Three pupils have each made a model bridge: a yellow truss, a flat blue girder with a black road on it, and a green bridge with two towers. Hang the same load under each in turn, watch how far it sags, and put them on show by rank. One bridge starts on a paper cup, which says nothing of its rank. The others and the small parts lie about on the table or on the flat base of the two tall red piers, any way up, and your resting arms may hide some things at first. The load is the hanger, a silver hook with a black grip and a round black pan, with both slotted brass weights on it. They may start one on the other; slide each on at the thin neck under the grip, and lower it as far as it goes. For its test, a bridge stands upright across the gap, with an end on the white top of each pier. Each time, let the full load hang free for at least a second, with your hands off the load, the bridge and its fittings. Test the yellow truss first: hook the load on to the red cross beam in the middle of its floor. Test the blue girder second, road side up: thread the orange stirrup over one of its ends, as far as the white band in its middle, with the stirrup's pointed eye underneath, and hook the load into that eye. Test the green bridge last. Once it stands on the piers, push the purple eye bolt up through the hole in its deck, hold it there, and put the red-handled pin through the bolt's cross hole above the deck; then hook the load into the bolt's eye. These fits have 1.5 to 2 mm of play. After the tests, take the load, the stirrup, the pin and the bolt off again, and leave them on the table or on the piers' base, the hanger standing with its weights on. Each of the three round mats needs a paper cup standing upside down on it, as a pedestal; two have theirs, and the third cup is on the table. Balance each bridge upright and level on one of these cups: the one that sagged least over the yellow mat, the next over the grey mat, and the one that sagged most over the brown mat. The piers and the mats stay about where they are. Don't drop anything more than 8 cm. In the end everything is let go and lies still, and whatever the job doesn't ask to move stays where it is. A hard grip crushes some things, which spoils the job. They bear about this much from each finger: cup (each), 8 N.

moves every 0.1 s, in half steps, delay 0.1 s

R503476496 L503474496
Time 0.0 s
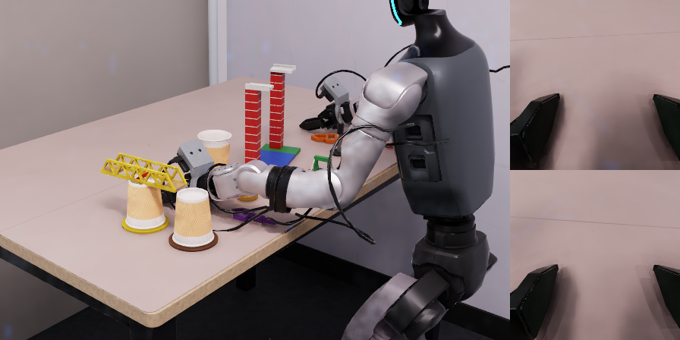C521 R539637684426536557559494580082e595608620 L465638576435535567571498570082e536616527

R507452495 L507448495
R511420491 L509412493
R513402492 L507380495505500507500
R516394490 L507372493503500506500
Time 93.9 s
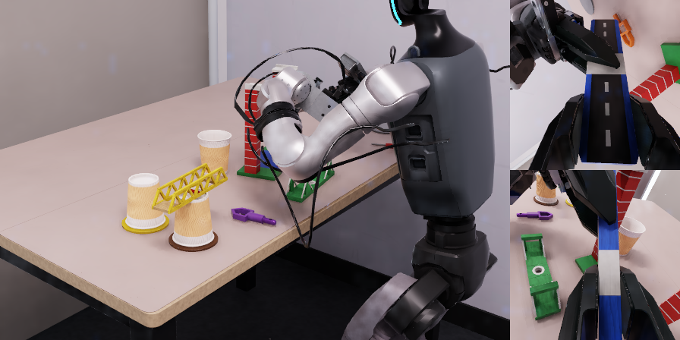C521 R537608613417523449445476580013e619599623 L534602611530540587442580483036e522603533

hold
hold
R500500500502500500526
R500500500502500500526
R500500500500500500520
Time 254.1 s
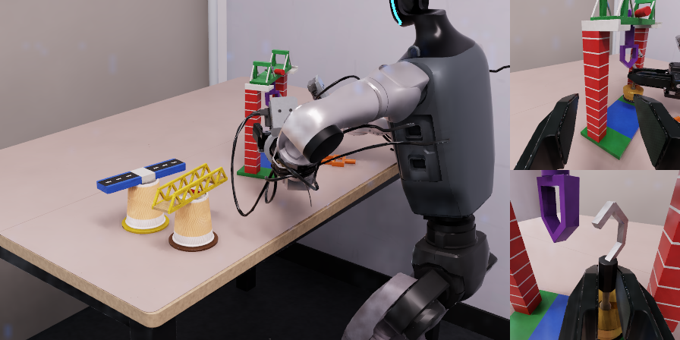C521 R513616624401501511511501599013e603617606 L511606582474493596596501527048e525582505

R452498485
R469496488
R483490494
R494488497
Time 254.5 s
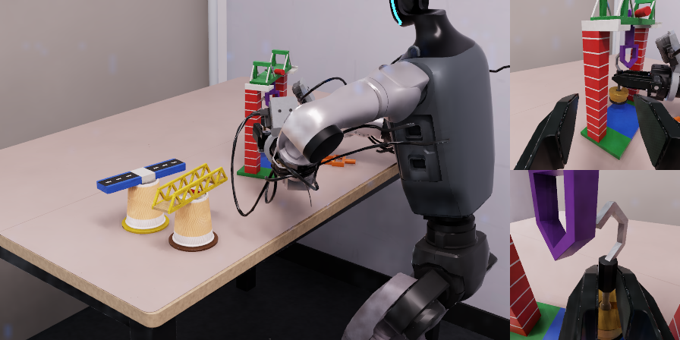C521 R507618622401502511511502599013e597617606 L511606582474493596596501527048e525582505

R493486495503498506490
R493484495503498506490
R494484497503498506490
R496486497
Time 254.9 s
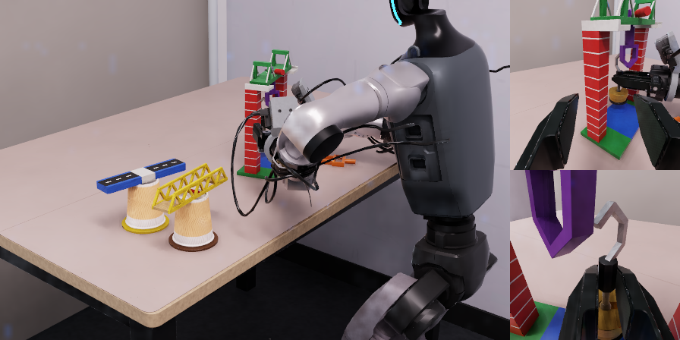C521 R507617623401502512512501599013e597617606 L511606582474493596596501527048e525582505

R496490497
R498494498
hold
hold
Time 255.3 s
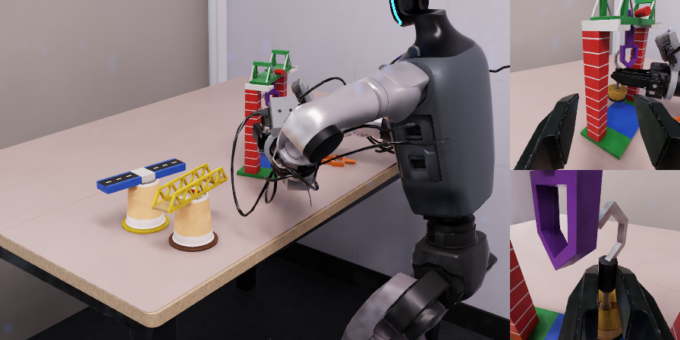C521 R506616622401500511511500599013e596617606 L511606582474493596596501527048e525582505

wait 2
R503500494
R508498489
R512498484
R515502480
R515504480
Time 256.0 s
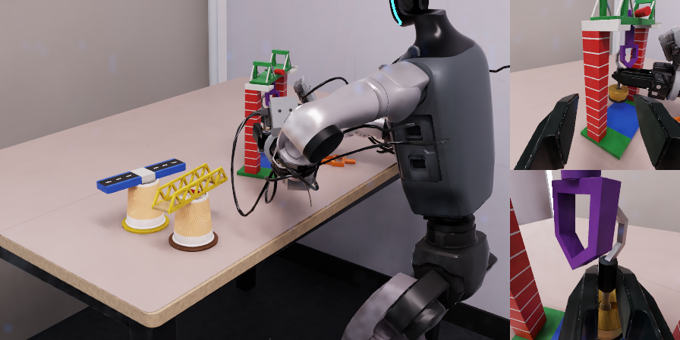C521 R507615621401499511511500599013e597617605 L511606582474493596596501527048e525582505

R515502480
R515502482
R515502482
R512504489
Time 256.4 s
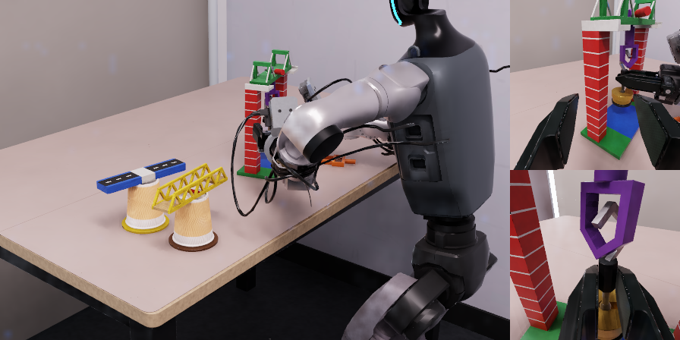C521 R510615617401499511511500599013e600618604 L511606582474493596596501527048e525582505

R507510495
R502518498
R502518500
R502522500
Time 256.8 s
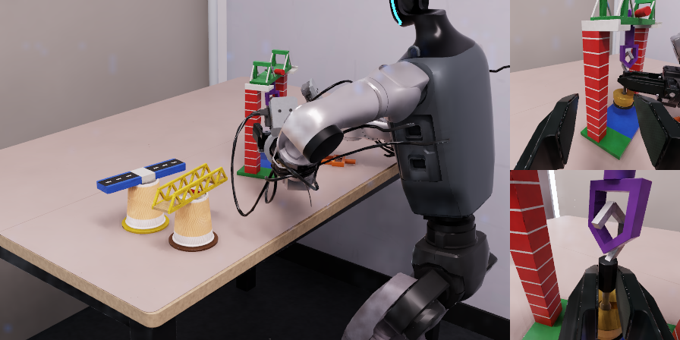C521 R511616616401499511511500599013e601618603 L511606582474493596596501527048e525582505

R502522500
R502520498
R502514498
R502508498
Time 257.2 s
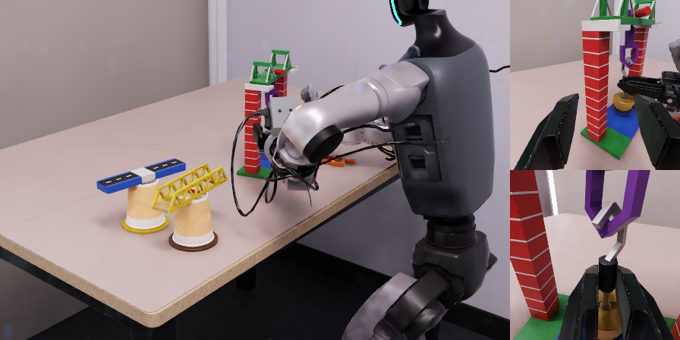C521 R511618616401499511512500599013e601618602 L511606582474493596596501527048e525582505

R502508498
R502508498
R502508498
R502506498
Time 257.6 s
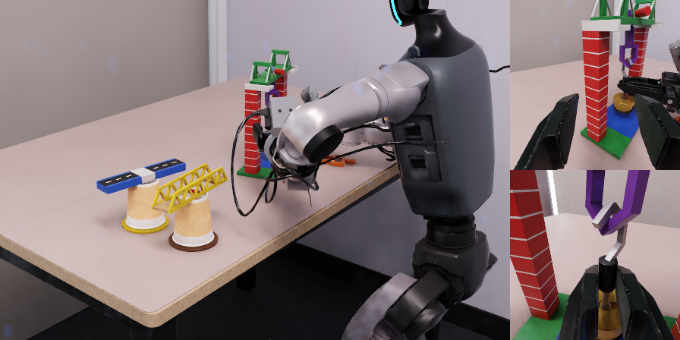C521 R511618616401499511511500599013e601618602 L511606582474493596596501527048e525582505

hold
hold
hold
R500502500500498500528
R500502500500498500528
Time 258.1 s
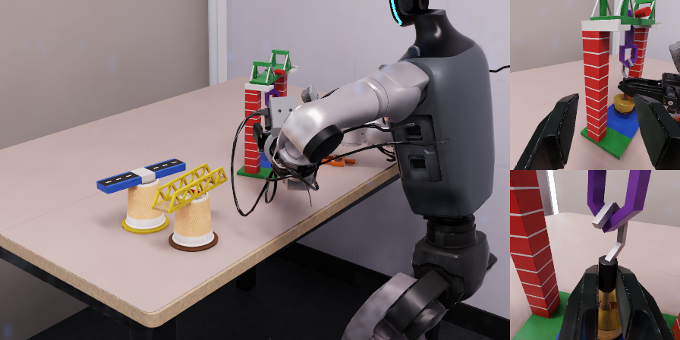C521 R511619616401499511511500599015e601618602 L511606582474493596596501527048e525582505

R500504502498500498522
R500506502498500498505
R500504502
hold
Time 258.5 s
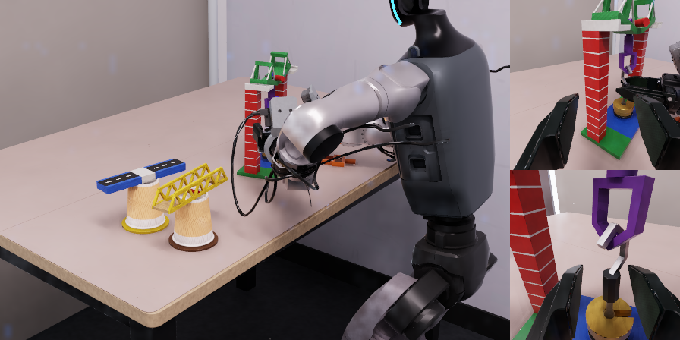C521 R511619616401499510510500599039e601618602 L511606582474493596596501527048e525582505

hold
R516498500
R531498498500502500500
R529496498
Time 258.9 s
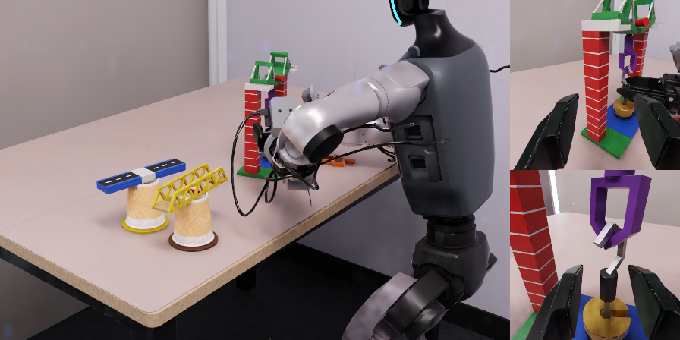C521 R511619616401499510510500599039e602618602 L511606582474493596596501527048e525582505

R525496497
R525498497
R527502498
R523498497
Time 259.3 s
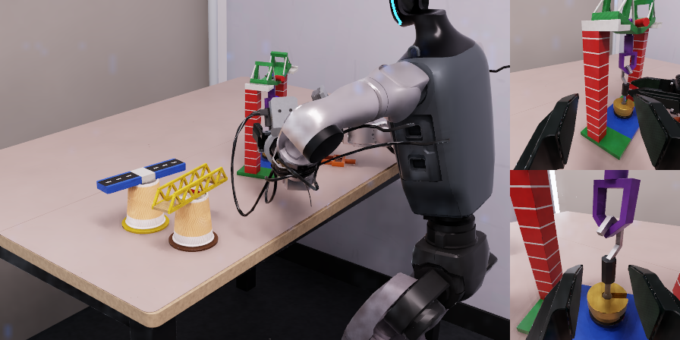C521 R516619615401500511511500599039e607618601 L511606582474493596596501527048e525582505

R514498498
R514498498
R516500498
R518500499
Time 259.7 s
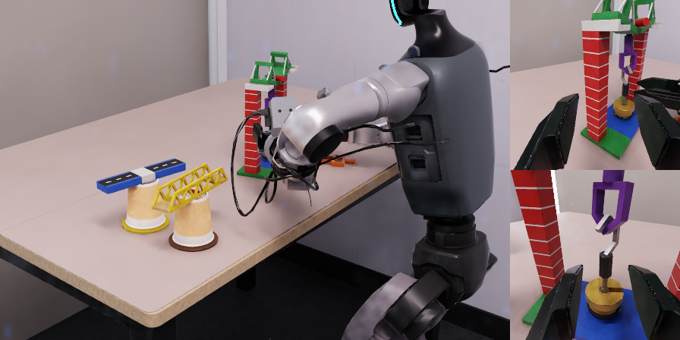C521 R519619615401499511511500599039e610618600 L511606582474493596596501527048e525582505

R518500499
R512500500
R506500501
hold
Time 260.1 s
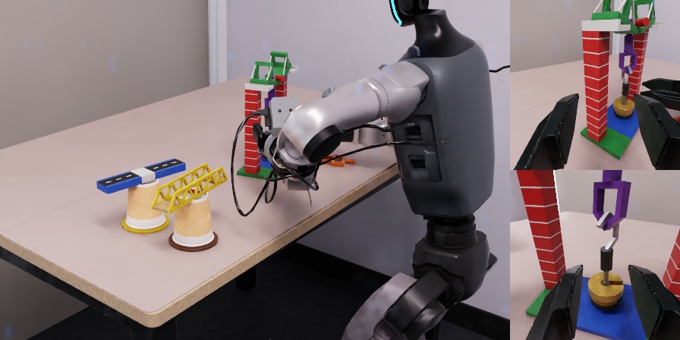C521 R522619615401499511511500599039e612618600 L511606582474493596596501527048e525582505

hold
hold
hold
hold
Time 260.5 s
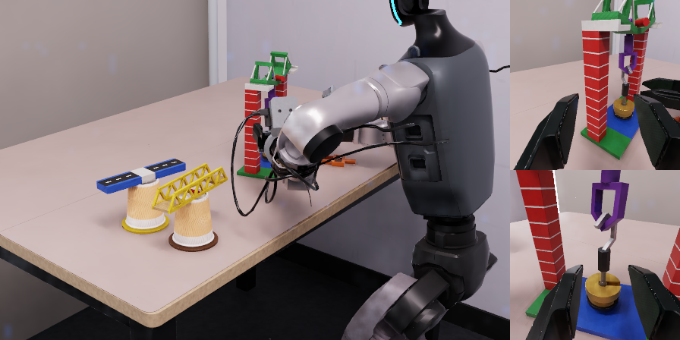C521 R522618615401499511511500599039e612618600 L511606582474493596596501527048e525582505

hold
hold
hold
hold
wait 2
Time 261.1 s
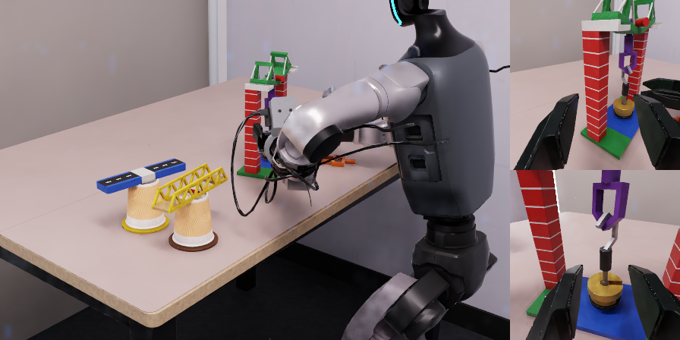C521 R522619615401499511511500599039e612618600 L511606582474493596596501527048e525582505

hold
hold
hold
hold
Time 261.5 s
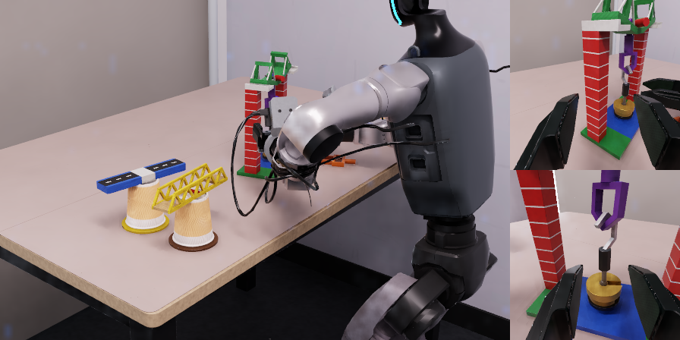C521 R522619615401499511511500599039e612618600 L511606582474493596596501527048e525582505

hold
hold
hold
hold
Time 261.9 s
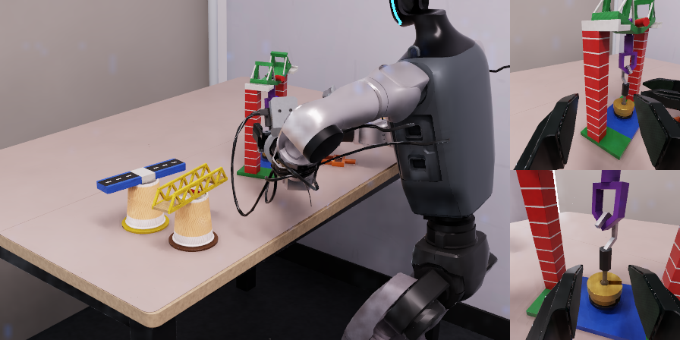C521 R522619615401499511511500599039e612618600 L511606582474493596596501527048e525582505

hold
hold
hold
hold
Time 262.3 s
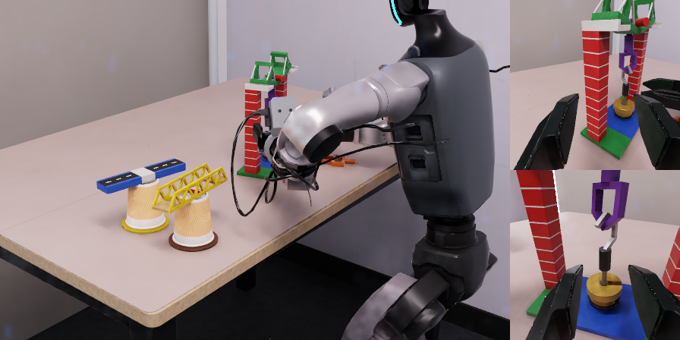C521 R522619615401499511511500599039e612618600 L511606582474493596596501527048e525582505

hold
hold
hold
hold
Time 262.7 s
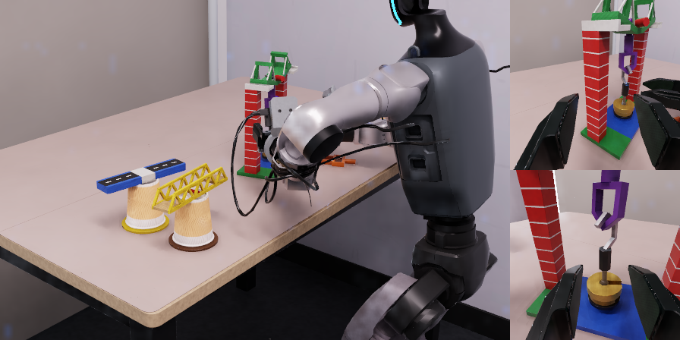C521 R522619615401499511511500599039e612618600 L511606582474493596596501527048e525582505

hold
hold
hold
hold
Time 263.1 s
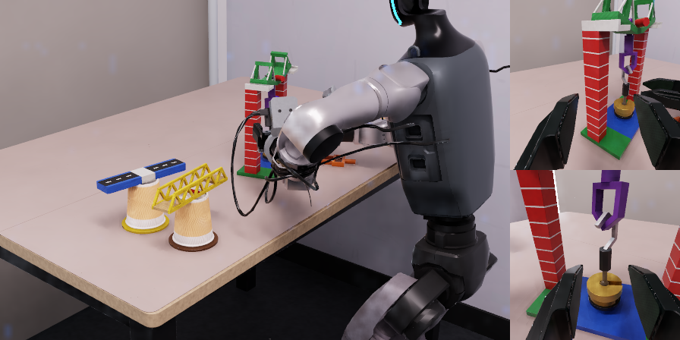C521 R522619615401499511511500599039e612618600 L511606582474493596596501527048e525582505

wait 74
R488506502
R473512504
R463516505
R465516503
R474514500
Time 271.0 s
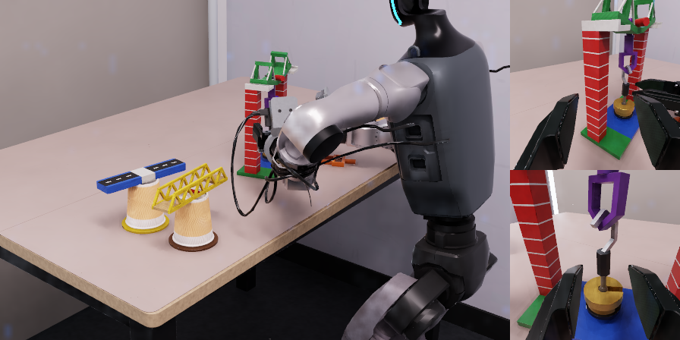C521 R518620616401499512512501599039e608618600 L511606582474493596596501527048e525582505

R478510501
R478504499
R478502499
R486500498
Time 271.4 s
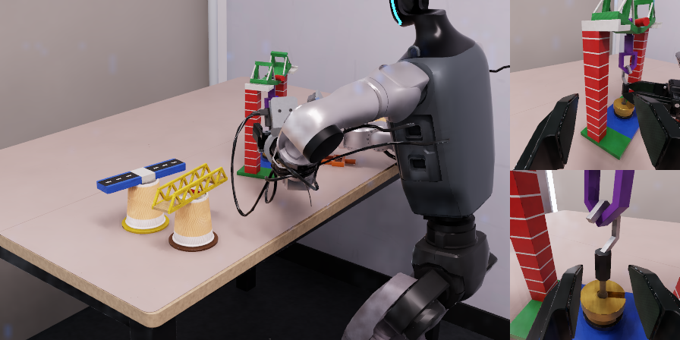C521 R514622617401499512512501599039e604619601 L511606582474493596596501527048e525582505

R486500496
R484498496
R480498497
R486496498502498498461
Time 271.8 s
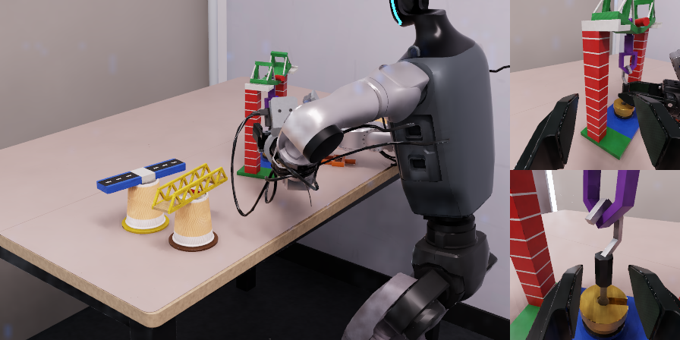C521 R512622617401500512512501599039e602619601 L511606582474493596596501527048e525582505

R492498497502500498461
R495498495502500500474
R497496495502498502488
R497496495502498500488
